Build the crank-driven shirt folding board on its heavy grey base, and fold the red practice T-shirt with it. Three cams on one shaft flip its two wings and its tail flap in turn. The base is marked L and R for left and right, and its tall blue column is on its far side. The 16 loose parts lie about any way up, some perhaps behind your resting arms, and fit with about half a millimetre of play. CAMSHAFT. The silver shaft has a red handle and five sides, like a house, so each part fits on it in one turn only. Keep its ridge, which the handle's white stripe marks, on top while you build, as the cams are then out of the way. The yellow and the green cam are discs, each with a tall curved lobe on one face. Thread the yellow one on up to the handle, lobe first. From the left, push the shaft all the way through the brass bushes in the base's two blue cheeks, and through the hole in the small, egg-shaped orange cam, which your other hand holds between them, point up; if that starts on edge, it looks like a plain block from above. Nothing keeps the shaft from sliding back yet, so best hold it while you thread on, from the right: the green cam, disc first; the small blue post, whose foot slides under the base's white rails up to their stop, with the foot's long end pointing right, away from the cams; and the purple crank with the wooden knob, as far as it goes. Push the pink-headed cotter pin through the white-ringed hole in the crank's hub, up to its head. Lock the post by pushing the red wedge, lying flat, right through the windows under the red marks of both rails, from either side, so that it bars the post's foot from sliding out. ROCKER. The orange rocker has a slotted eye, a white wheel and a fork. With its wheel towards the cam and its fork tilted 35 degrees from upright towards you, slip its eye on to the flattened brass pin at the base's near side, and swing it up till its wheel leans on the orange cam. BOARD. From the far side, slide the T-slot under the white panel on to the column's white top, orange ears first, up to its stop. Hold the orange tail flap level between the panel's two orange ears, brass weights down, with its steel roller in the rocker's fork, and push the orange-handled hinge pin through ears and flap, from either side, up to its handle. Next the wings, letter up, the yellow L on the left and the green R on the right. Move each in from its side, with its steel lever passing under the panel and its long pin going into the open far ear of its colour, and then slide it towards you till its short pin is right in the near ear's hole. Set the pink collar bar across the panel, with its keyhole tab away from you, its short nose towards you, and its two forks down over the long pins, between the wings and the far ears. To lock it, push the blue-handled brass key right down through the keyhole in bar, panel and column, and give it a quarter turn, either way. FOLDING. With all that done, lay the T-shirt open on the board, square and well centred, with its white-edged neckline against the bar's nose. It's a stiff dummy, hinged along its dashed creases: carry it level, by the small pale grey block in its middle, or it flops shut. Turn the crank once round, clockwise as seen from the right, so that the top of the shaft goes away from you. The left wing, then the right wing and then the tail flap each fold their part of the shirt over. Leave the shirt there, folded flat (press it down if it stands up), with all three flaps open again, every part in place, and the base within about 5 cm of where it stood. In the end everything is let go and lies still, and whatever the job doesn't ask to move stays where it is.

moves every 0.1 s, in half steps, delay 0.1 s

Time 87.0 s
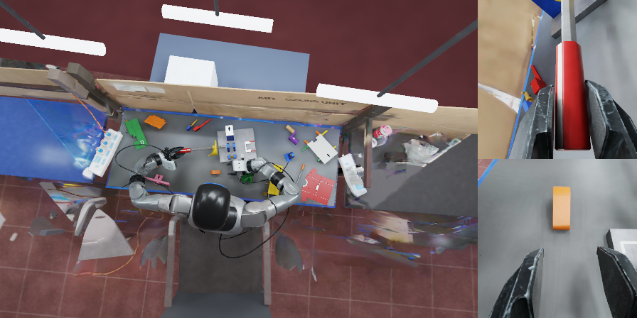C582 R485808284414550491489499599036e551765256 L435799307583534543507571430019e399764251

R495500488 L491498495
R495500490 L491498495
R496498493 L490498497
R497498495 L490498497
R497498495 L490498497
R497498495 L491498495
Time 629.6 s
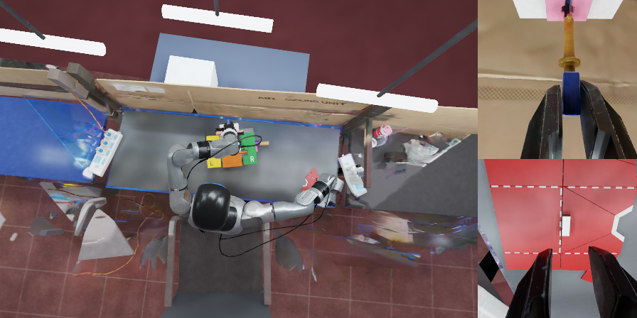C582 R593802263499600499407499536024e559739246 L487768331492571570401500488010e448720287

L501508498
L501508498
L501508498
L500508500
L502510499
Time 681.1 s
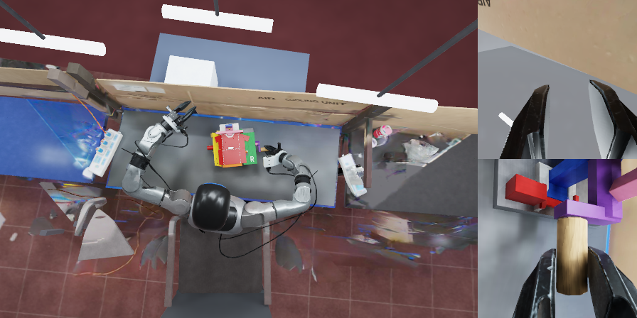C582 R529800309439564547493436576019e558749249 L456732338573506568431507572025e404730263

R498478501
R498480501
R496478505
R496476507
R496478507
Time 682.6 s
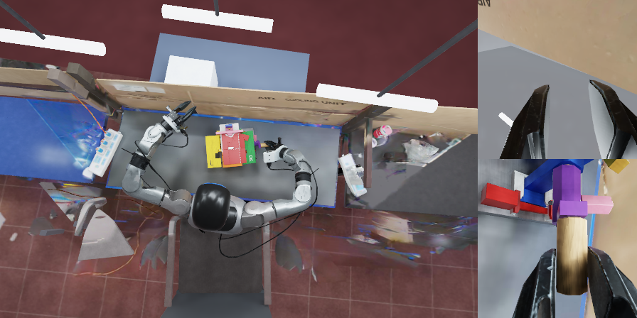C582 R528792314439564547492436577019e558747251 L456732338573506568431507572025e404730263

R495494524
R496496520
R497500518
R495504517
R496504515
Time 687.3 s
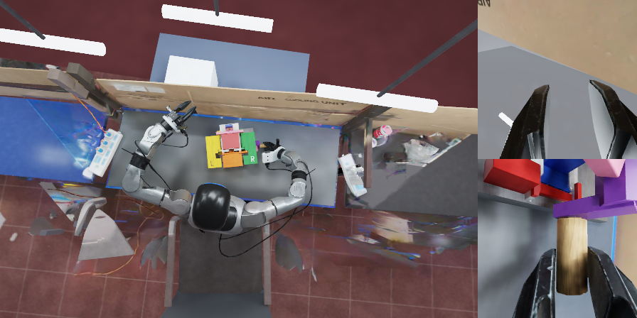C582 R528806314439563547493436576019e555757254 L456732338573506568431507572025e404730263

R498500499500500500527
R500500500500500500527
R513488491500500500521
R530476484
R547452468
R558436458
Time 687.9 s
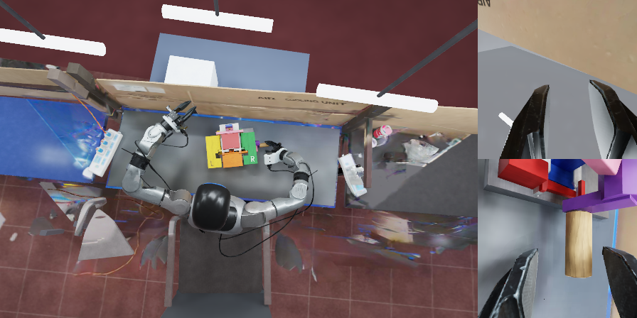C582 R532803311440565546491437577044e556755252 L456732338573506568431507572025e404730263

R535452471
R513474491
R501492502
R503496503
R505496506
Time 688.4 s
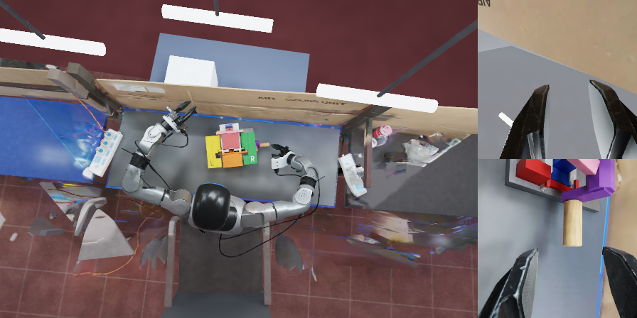C582 R536797307438564546491436577044e558751248 L456732338573506568431507572025e404730263

R505498506
R505498506
R505496506
R505496506
R505496506
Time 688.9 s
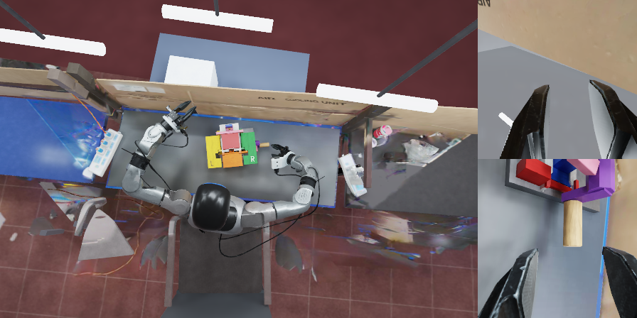C582 R536797307438564546491436577044e558751248 L456732338573506568431507572025e404730263

R505498506
R505498506
R505498506
R505498504
R505498504
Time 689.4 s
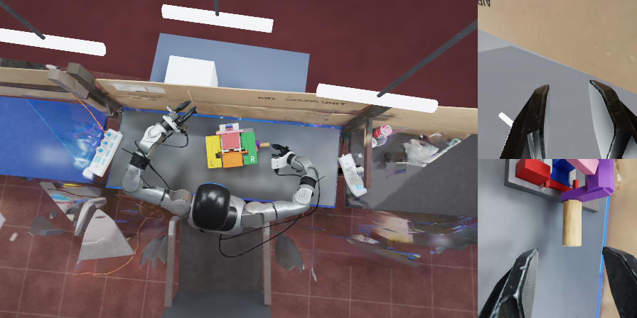C582 R537797307438564546491436577044e558751248 L456732338573506568431507572025e404730263

R503498503
R503498503
R503498503
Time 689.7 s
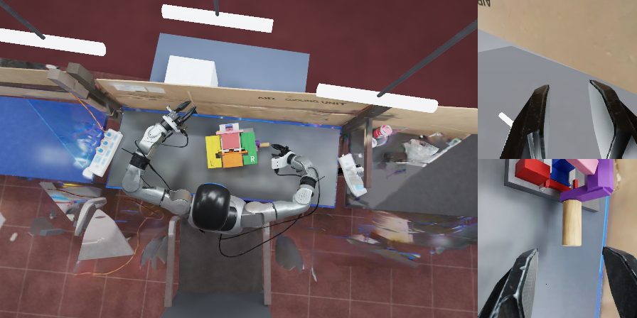C582 R537797307438564546491436577044e558751248 L456732338573506568431507572025e404730263

R505498504
R505498504
R505498504
R503498503
R503498503
R503500503
R503500503
R503500503
R503500503
R503500503
R503500503
done
